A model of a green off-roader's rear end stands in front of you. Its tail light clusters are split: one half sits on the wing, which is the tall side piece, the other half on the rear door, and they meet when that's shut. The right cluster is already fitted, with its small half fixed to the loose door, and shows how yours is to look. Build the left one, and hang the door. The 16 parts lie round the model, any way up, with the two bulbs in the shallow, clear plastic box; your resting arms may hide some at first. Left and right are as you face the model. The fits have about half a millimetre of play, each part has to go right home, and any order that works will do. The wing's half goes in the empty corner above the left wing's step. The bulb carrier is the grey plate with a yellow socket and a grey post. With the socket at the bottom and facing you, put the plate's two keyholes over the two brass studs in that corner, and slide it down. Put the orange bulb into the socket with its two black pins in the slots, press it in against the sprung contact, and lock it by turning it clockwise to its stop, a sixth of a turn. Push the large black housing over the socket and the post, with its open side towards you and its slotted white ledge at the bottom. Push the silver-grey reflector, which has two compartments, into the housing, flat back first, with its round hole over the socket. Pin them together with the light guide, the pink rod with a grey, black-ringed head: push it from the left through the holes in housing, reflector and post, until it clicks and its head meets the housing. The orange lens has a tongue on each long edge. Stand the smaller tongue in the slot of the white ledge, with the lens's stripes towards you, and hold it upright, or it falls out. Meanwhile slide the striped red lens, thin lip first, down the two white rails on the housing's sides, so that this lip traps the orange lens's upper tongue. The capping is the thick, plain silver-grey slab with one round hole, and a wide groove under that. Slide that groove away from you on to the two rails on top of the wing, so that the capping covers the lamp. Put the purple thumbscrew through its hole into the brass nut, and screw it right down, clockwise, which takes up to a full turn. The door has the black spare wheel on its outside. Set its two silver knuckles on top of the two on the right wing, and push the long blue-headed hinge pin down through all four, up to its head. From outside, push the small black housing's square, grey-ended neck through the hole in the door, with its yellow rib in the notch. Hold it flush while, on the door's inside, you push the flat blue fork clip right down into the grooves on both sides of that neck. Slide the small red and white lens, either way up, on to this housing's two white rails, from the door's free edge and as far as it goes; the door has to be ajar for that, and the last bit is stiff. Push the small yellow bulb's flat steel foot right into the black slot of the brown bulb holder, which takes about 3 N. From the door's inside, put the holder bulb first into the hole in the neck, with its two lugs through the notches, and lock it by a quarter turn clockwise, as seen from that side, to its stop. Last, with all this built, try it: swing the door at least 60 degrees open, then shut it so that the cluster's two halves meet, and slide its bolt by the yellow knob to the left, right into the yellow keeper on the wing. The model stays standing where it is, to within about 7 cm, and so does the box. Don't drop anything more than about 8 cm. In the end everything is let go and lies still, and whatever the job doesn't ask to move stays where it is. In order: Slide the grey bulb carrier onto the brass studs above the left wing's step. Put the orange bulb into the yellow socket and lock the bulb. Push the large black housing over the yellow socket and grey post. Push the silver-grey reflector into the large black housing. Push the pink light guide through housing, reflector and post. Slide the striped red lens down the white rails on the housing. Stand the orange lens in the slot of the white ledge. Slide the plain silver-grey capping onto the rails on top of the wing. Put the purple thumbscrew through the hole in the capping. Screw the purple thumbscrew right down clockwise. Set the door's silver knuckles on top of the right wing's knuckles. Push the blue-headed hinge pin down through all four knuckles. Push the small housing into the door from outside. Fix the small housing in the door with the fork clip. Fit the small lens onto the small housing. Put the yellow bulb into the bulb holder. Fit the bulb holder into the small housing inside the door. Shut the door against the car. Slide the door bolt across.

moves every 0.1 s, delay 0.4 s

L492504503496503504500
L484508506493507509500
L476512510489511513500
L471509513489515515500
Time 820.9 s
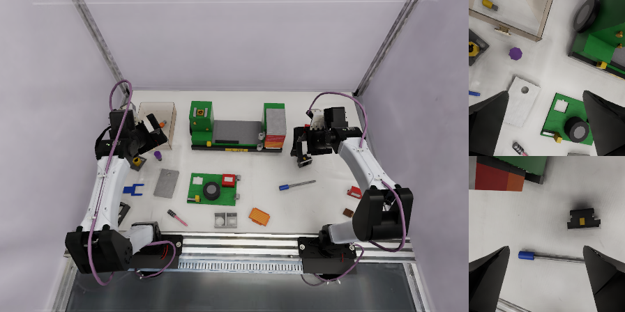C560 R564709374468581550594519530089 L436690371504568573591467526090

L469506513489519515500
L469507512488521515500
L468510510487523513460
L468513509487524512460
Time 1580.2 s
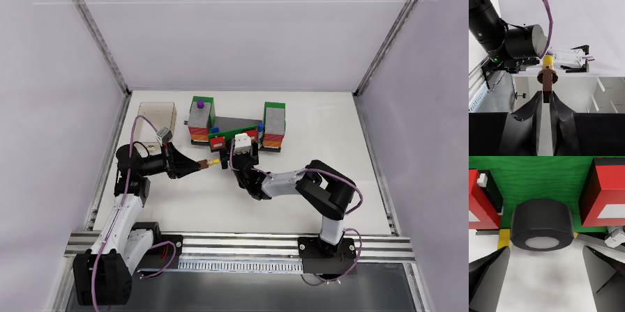C560 R503719383482525595597490521088 L476668338596496529497400498010

R492494506502497501500
R493495503501496501500
R494495502501497501500
R494495502501497501500
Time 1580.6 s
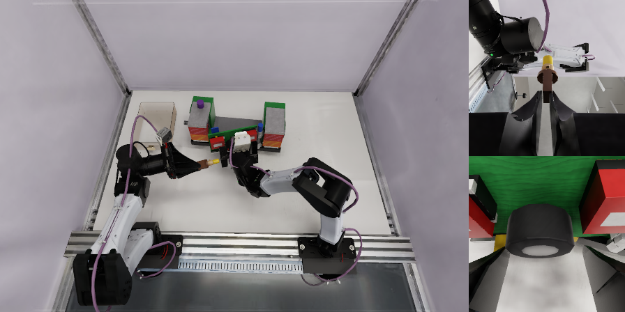C560 R502721386482525595597491521088 L476668338596496529497400498010

R494495502501497500500
R494495502501497500500
R496496502
R498497501
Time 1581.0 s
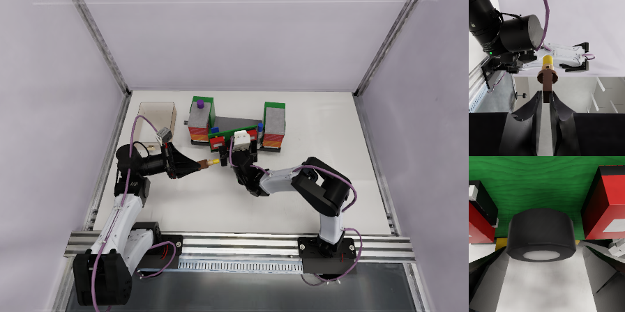C560 R502721386481525595597491521088 L476668338596496529497400498010

hold
hold
hold
R500500500500501501460
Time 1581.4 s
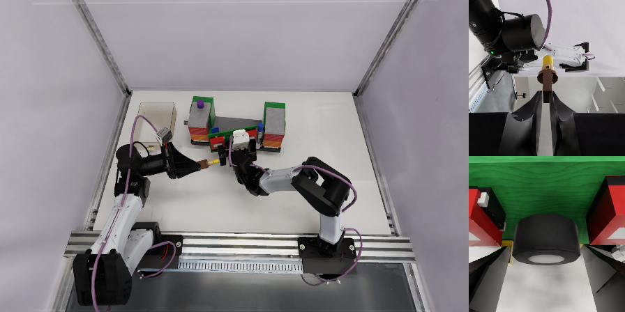C560 R500719387479524595597491524088 L476668338596496529497400498010

R500500500500501501460
R500500500500501501460
R501500500500501500460
R501500500500501500460
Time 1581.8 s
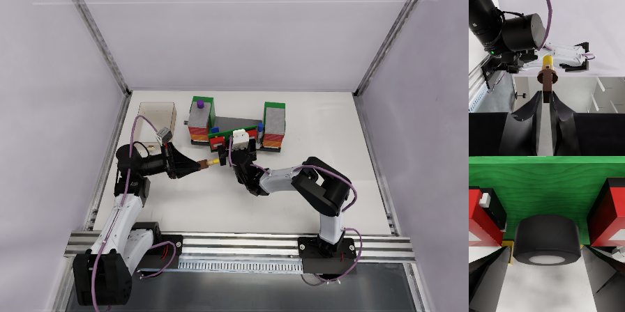C560 R500719387479524595597491524084 L476668338596496529497400498010

R501500500500501500460
hold
hold
hold
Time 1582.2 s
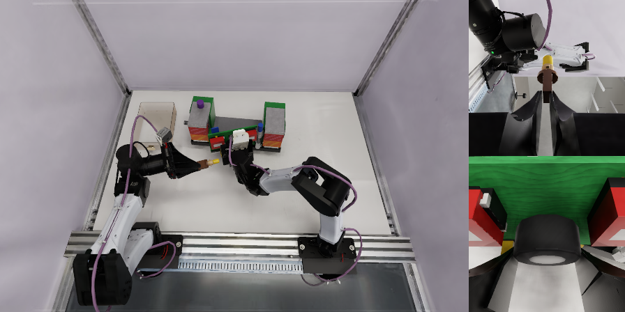C560 R500719387479524595597491524066 L476668338596496529497400498010

hold
R495497497501494501490
R489494493502486503490
R488494487502480503490
R488494482502474503490
R490495477501469502490
R492496474501467501490
R493497472501465501490
R495498471500464500490
R496498470500464500490
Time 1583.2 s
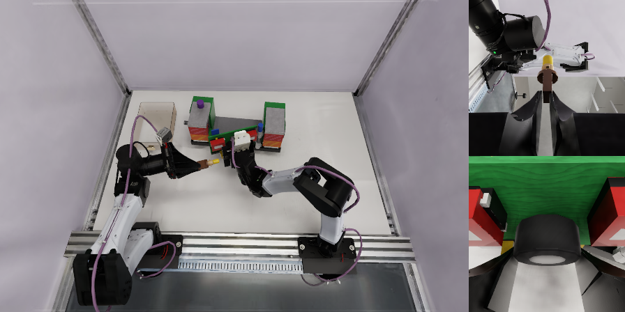C560 R501719384469523592594492533066 L476668338596496529497400498010

R497499469500464500490
R499500468501463500490
R500501468501463500490
R502502467501463500490
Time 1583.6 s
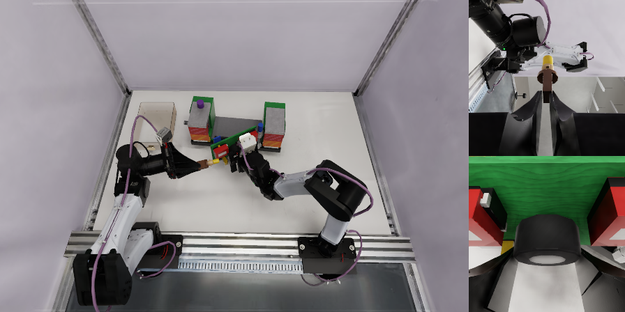C560 R503719379450524583584492553066 L476668338596496529497400498010

R503503467500463500490
R505503467500464500490
R507504467500464500490
R509505467500464499490
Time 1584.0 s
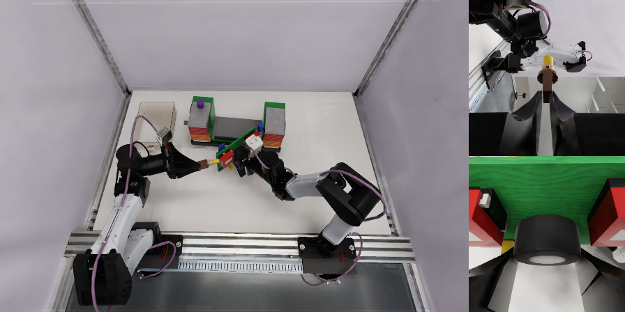C560 R506719374434524571572492569066 L476668338596496529497400498010

R510506467499465499490
R512507467499466499490
R514508467498467499490
R515510467497467499490
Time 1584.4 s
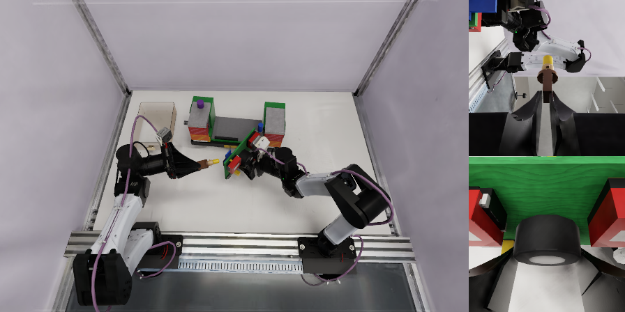C560 R510719370419524554554493584066 L476668338596496529497400498010

R517511466495468499490
R518511468495470500490
R519511469495471500490
R518509474496475501490
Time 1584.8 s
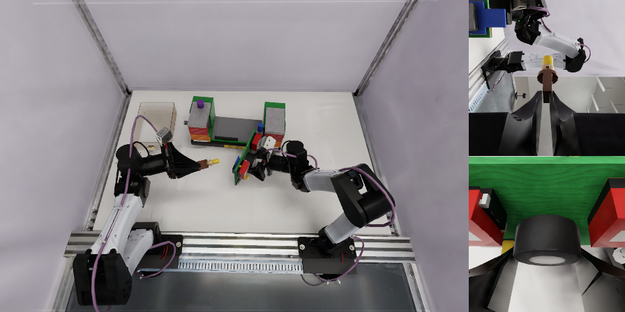C560 R515719367409524534533492594066 L476668338596496529497400498010

R517507478496479501490
R512507479496484501490
R508505484496489502490
R506504487497493502490
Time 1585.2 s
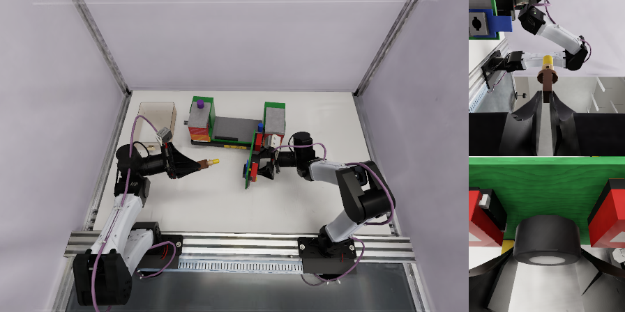C560 R521719365404525514512492599066 L476668338596496529497400498010

R505503490497495502490
R504502493498496502490
R504501495498496502490
R504500498499497502490
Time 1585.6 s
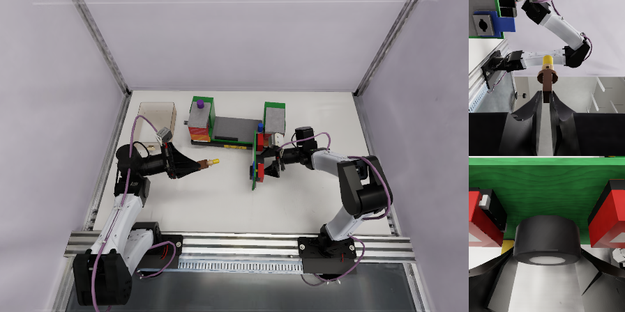C560 R524719365403526502500492600066 L476668338596496529497400498010

R504499499499497502490
R503499499499498502490
R503499499
R502499499
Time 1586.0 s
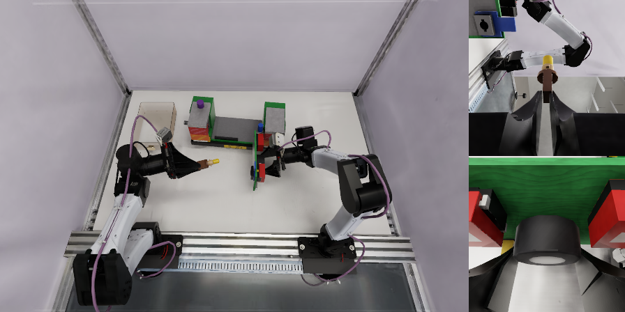C560 R524719365403526500498492600066 L476668338596496529497400498010

R502499499
R502499499
R502499499
R501499499
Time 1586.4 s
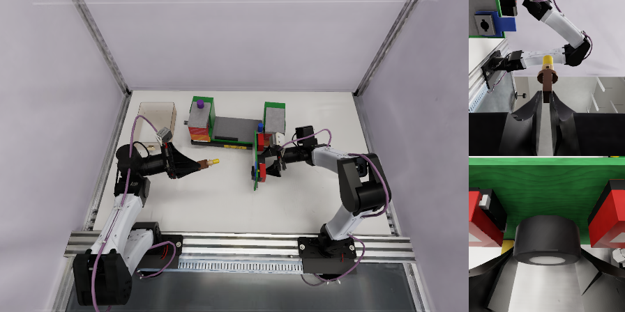C560 R525719365403526499497492600066 L476668338596496529497400498010

hold
hold
hold
hold
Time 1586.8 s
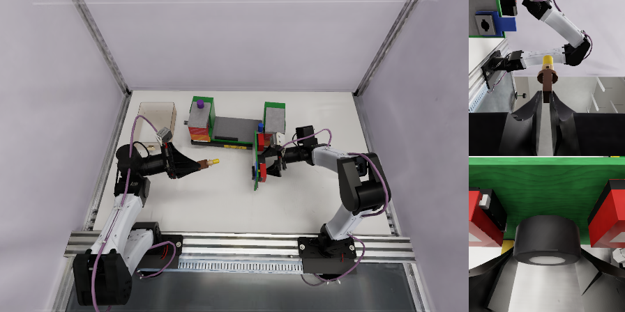C560 R525719365403525498496492600066 L476668338596496529497400498010

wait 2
L504511509500503500491
L508522518500507500491
L507520517501507500491
L510527516502509500491
L511526510507510500491
L510517503510509500491
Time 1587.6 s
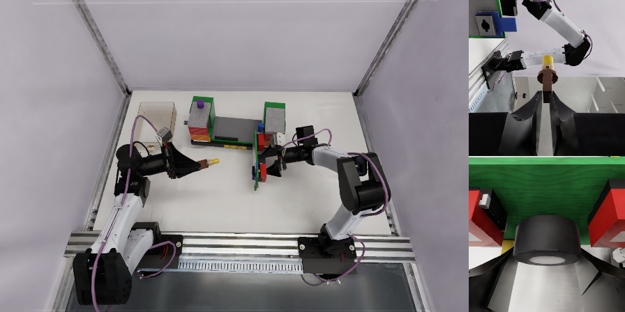C560 R525719365403524498496492600066 L476669339596496528497400498010

L510524502508510500491
L510524500509510500491
L513531498509511500491
L514536497507511500491
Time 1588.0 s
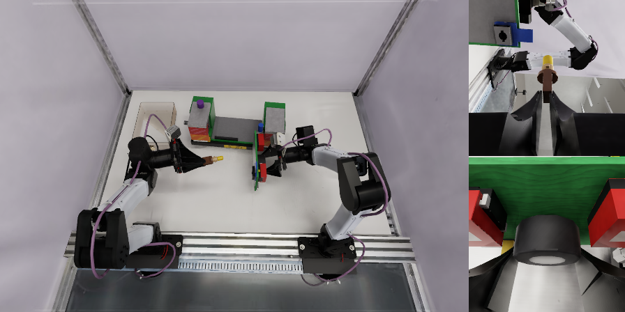C560 R525719365403524498496492600066 L479679347597498523497400505010

L514532493509511500491
L513530491510511499491
L515526489510510499491
L517523488510509499491
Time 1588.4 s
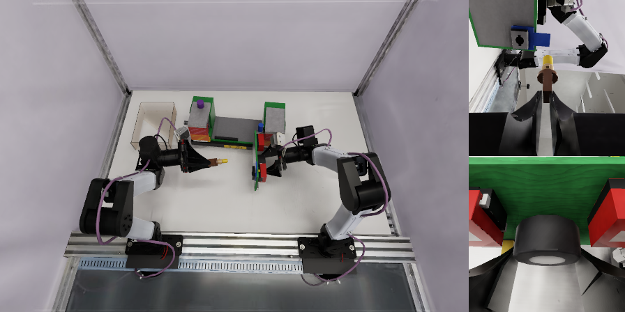C560 R525719365403524498496492600066 L482689350599499514498400506010

L512512489509506499491
L514504491509504498491
L515499495508501498491
L517499496506501499491
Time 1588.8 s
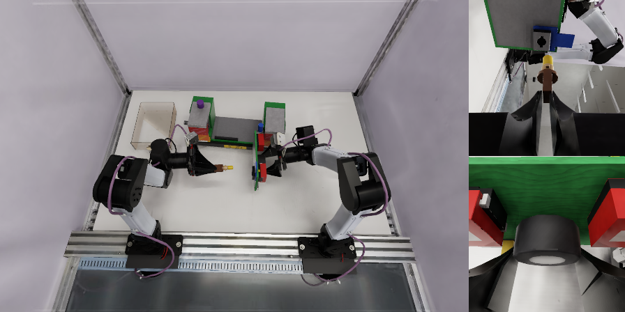C560 R525719365403524498496492600066 L487700350600499506498400506010

L513499498504500499491
L510498501503499499491
L509498502503498499491
L511499501
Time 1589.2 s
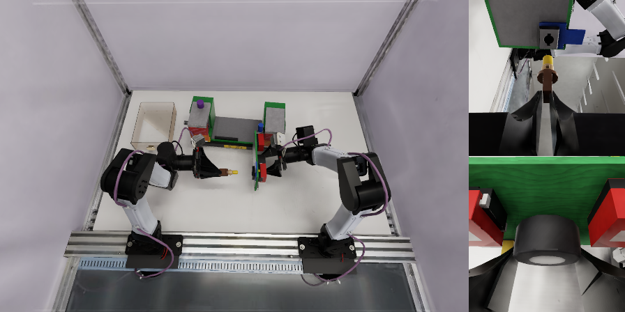C560 R525719365403524498496492600066 L491701347600498501497400501010

L512499500
L511499500
L510499501
L507499501
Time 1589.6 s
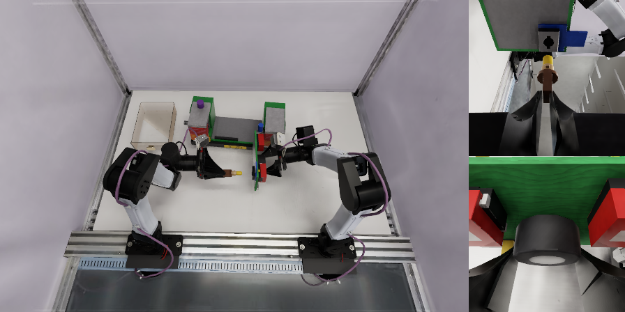C560 R525719365403524498496492600066 L494701347600497502497400499010

L505499501
L503499500
L502499500
L502499499
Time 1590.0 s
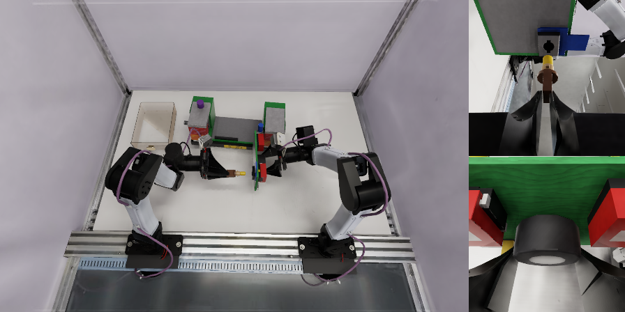C560 R525719365403524498496492600066 L497701347600497502497400499010

L501499499
L501499499
hold
hold
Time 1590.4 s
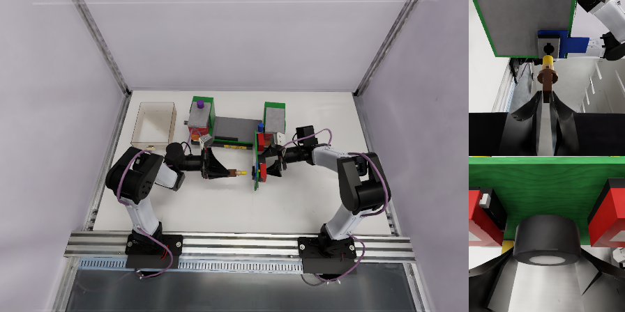C560 R525719365403524498496492600066 L497701347600497502497400499010

hold
hold
hold
hold
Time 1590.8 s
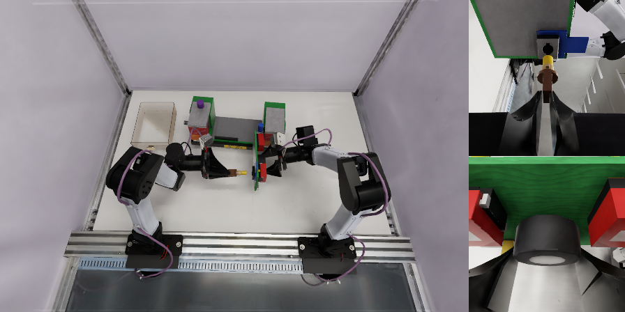C560 R525719365403524498496492600066 L497701347600497502497400497010

L504500499
L508500500
L512500500
L514500501
L513500503
L512500504
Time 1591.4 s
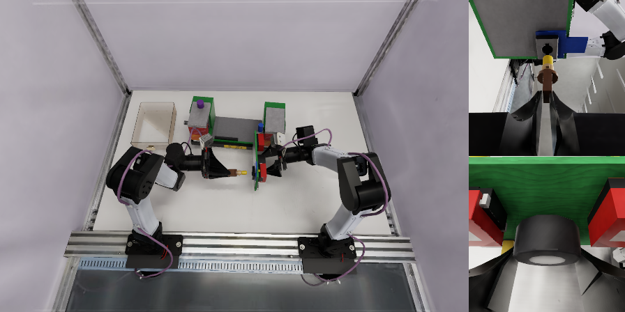C560 R525719364403524498496492600066 L498701347600497502497400497010

L511500504
L510500504
L508500502
L508501502
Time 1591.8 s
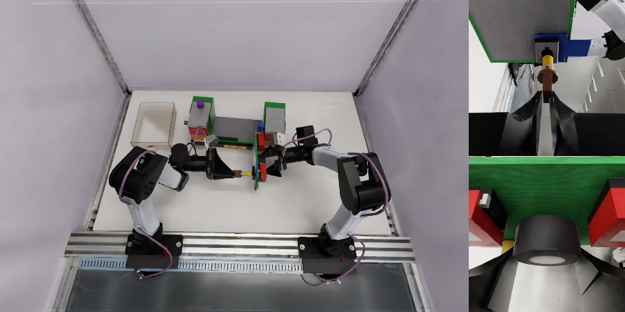C560 R525719364403524498496492600066 L502701346600496501496400496010

L508501502
L507500502
L505500502
L502500502
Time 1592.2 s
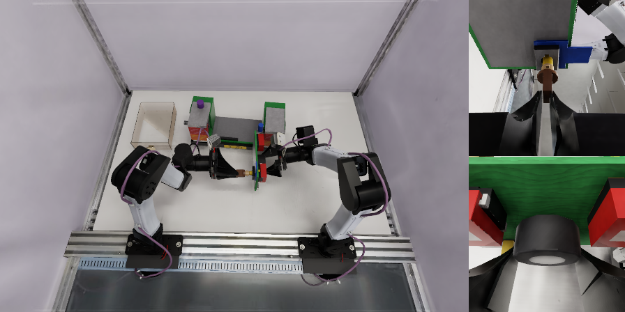C560 R525719364403524498496492600066 L505701347600496502496400496010

L501500502
L501500502
L501500502
hold
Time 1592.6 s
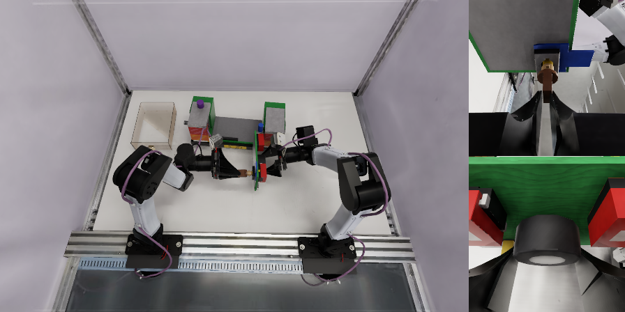C560 R525719364403524498496492600066 L506701347600496502497400496010

hold
hold
hold
hold
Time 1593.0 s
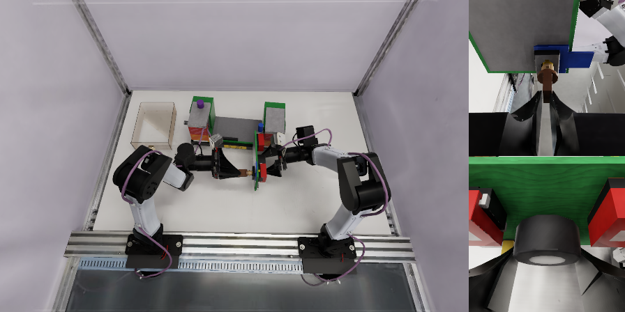C560 R525719364403524498496492600066 L507701347600497502497400497010

hold
L501499499
L501499498
L502498498
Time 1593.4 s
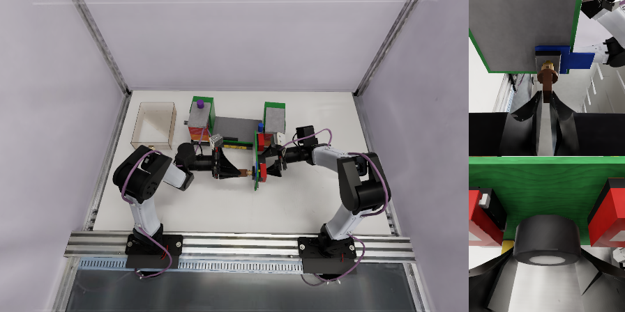C560 R525719364403524498496492600066 L507701347600497502497400498010

L502498499
L503498499
L504498500
L504498500
L504499500
L504499500
L504500500
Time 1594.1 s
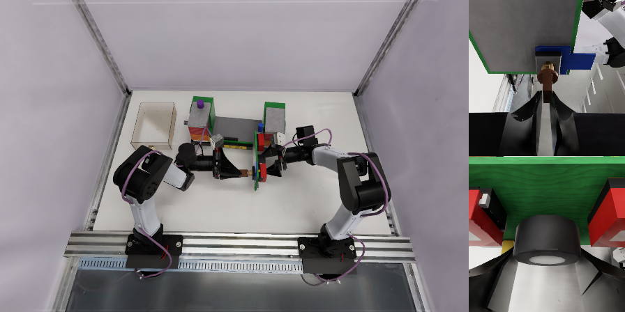C560 R525719364403524498496492600066 L508701347600497502497400498010

L505500500
L506500500
L507500500
L507500500
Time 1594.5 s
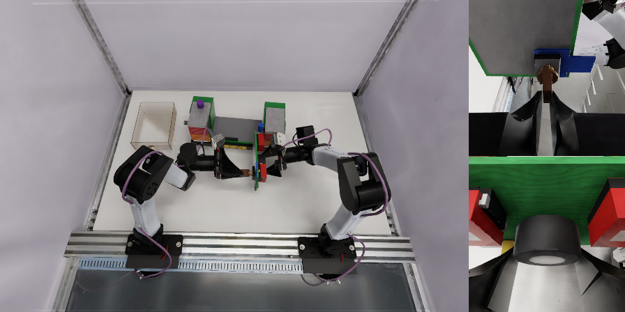C560 R525719364403524498496492600066 L509701347600497503497400498010

L505500500
L503500500
L502500500
L502500500
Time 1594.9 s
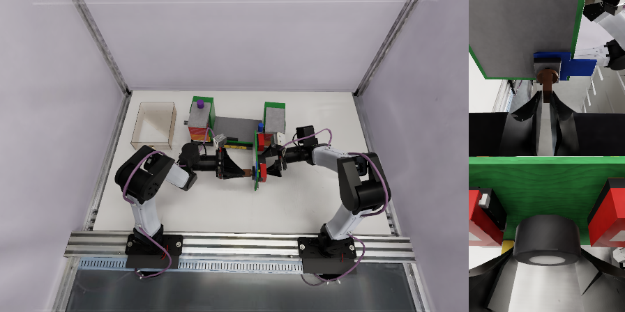C560 R525719364403524498496493600066 L511701347600497503498400498010

L502500500
L502500500
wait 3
L502500500508500500491
L502501500516500500491
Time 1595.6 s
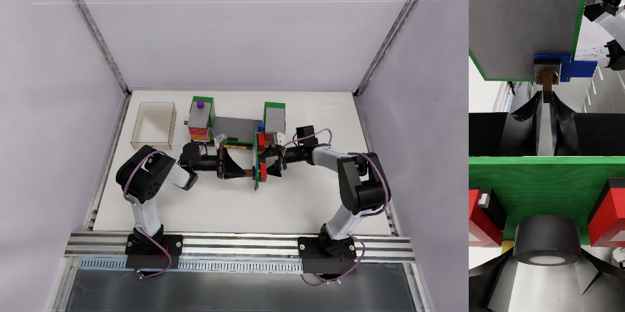C560 R525719364403524498496493600066 L511701347600497502497400498010

L502501500523499500491
L502501500528499501491
L501501500530499501491
L501501501532499502491
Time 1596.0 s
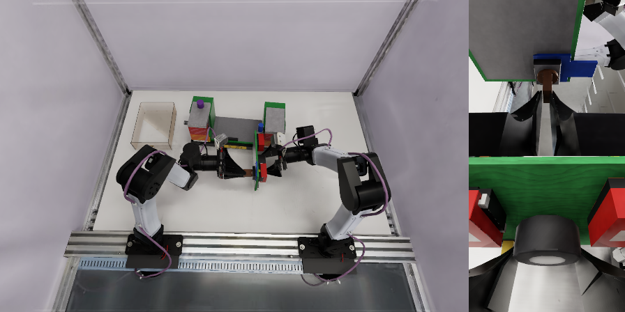C560 R525719365403524498496493600066 L511701347600497502497400496010

L501502501532499502491
L501502501534499502491
L501502501534498501491
L500502502532498502491
